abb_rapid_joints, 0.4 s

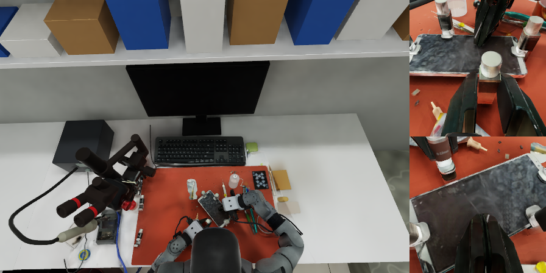R joints -44 -43 37 -2 13 11 69, 227 -23 28, -16 75 -64, 97 23 3, 0. L joints 19 43 -19 -50 -16 23 -14, 171 34 45, 58 -71 -39, -77 -63 0, 16. Camera 74 25 978, 47 3 -88, 2 -100 -2
T_ROB_R: MoveAbsJ [-44.5,-43.1,37.0,-2.1,13.4,10.9,69.4], vmax, fine, tool0;
T_ROB_R: g_MoveTo 0.0;
T_ROB_L: MoveAbsJ [18.9,42.5,-18.6,-50.2,-16.3,23.3,-14.4], vmax, fine, tool0;
T_ROB_L: g_MoveTo 16.3;

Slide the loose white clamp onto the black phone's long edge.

T_ROB_R: MoveAbsJ [-43.8,-43.4,38.1,-1.8,12.4,12.4,69.1], vmax, fine, tool0;
T_ROB_R: g_MoveTo 0.4;
T_ROB_L: MoveAbsJ [15.3,40.2,-21.7,-50.5,-15.1,27.7,-11.9], vmax, fine, tool0;
T_ROB_L: g_MoveTo 0.0;
